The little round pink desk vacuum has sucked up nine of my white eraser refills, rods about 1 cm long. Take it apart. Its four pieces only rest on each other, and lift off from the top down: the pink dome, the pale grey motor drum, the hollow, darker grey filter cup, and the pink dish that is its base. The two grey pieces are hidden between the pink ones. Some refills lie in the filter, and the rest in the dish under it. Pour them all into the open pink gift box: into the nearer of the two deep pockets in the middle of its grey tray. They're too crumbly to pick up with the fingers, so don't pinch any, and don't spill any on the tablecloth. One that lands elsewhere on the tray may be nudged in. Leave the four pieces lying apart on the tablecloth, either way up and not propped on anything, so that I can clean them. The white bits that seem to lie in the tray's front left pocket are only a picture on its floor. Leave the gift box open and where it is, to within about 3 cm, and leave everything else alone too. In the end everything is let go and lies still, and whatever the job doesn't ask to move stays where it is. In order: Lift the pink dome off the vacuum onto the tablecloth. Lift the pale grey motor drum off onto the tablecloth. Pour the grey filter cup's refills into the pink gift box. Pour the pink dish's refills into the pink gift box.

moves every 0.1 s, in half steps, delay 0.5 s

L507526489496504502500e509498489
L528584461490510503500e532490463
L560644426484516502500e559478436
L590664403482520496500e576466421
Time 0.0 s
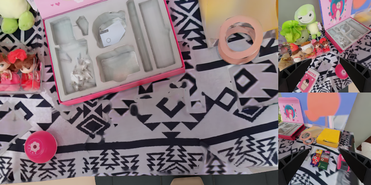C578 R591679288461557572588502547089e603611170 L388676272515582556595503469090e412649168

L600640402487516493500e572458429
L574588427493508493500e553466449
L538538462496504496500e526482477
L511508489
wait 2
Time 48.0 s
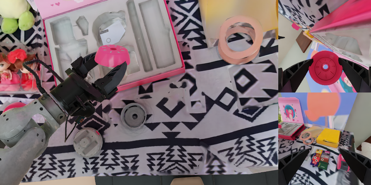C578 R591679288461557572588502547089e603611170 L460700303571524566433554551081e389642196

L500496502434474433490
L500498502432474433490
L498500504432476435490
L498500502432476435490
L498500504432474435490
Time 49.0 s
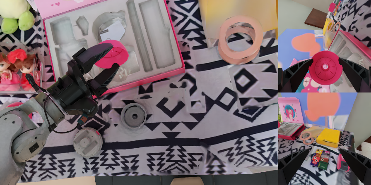C578 R591679288461557572588502547089e603611170 L460695303570524567505592461081e390643192

L498500500432476435490
L498498502462486462490
L502498500491496489490
hold
hold
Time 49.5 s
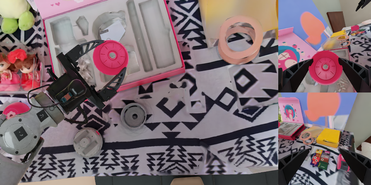C578 R591679288461557572588502547089e603611170 L460695303570524567560532426081e390643192

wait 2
L496500500e502502498
L488500495e507504489
L477502486e515508475
L460506478e522510460
L443514466e529508449
L424522452498496504490e534504437
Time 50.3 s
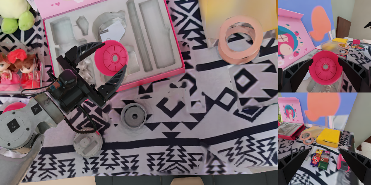C578 R591679288461557572588502547089e603611170 L460695304570524567569500428081e391643191

L408532434493494509490e539496428
L396538415489492511490e542488422
L388542398485490513490e544480420
L385544384482490514490e546474422
L388538376480490516490e543468428
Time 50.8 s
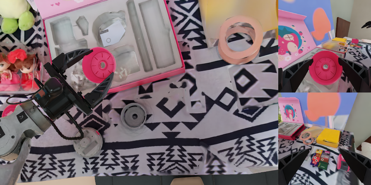C578 R591679288461557572588502547089e603611170 L451695298570524567569501427081e396645183

L398532375478490516490e540466438
L415522385480492514490e533466447
L437514407483494510490e526472462
L462508440489496507490e516482478
L484504474e507492491
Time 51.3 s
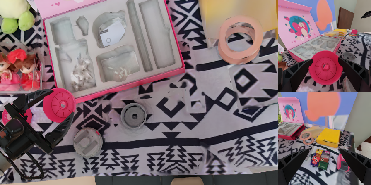C578 R591679288461557572588502547089e603611170 L425704275563538567572502431081e406641165

L497502492
hold
hold
hold
L498520500e499510508
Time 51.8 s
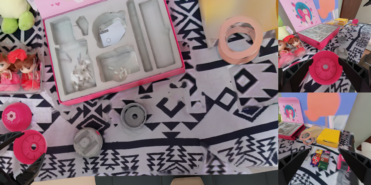C578 R591679288461557572588502547089e603611170 L409708254556553564576500435081e412635155

L496560500e498532522
L500592502e498548536
L503578506e499544534
L503536508e500522518
L501506508
L500500504
L502500502
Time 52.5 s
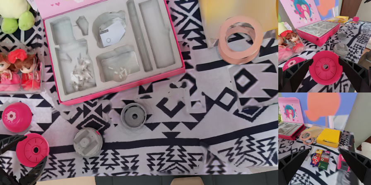C578 R591679288461557572588502547089e603611170 L408716252555553564576500434081e413638157

hold
L502500502500500500514
L502502502500500500509
L500490502500500500508
L500476502
L498468500
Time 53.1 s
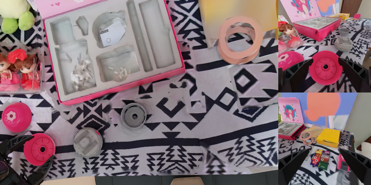C578 R591679288461557572588502547089e603611170 L408723253555553564576500435081e413642160

L500470496
L500480496
L497482494
L493478489
L489474487
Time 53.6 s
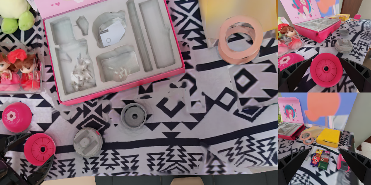C578 R591679288461557572588502547089e603611170 L408720254555553564576500435089e413641159

L491472487
L491472487
L491474487
L491474487
L493480489
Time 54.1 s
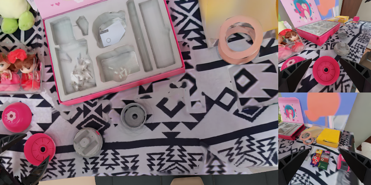C578 R591679288461557572588502547089e603611170 L408714252555553564576500435089e413638157

L497490494
L498498496
hold
hold
hold
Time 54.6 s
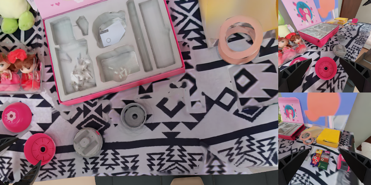C578 R591679288461557572588502547089e603611170 L405708250555553564576500435089e413634154

hold
hold
hold
hold
hold
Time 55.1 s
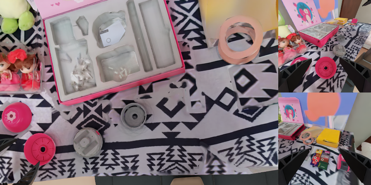C578 R591679288461557572588502547089e603611170 L405707250555553564576500435089e413634154

hold
hold
hold
hold
hold
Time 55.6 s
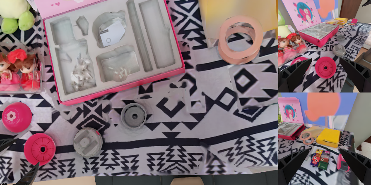C578 R591679288461557572588502547089e603611170 L405707249555553564576500435089e413634154

done
